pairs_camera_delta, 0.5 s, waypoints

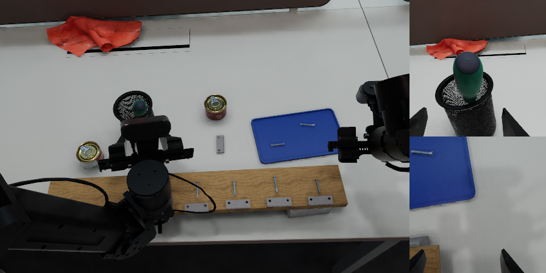R 300 21 640, 9 8 99, 100 -1 -9, 60. L -123 -16 675, -24 -76 61, 96 -12 24, 58. Camera 691, -7 -53 -85

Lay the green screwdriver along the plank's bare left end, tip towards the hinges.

R: position x=+24 y=-10 z=+0 rotation rx=+2.2 ry=-0.6 rz=-0.8 grip=+1 | L: position x=+0 y=-3 z=-2 rotation rx=+1.3 ry=+0.0 rz=-0.3 grip=+1
